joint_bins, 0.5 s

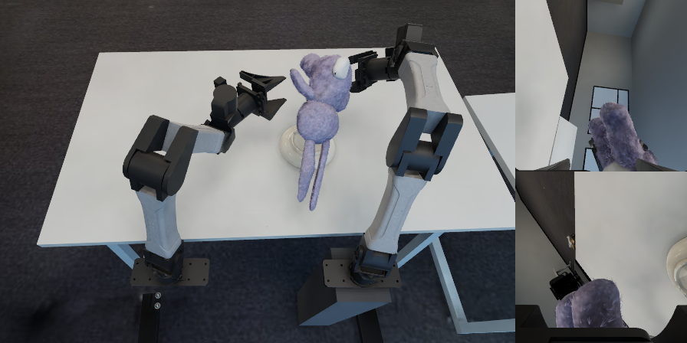R joints -11 121 116 -54 -51 61, 485 -183 243, 46 70 -54, -61 -20 -77, 43. L joints -23 109 58 51 20 -98, 447 -40 223, 74 -67 0, 9 11 99, 74. Camera -184 33 846, 51 -1 -86, 1 -100 1

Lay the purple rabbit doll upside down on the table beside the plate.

118 134 156 91 196 99 0 124 123 140 81 137 198 174
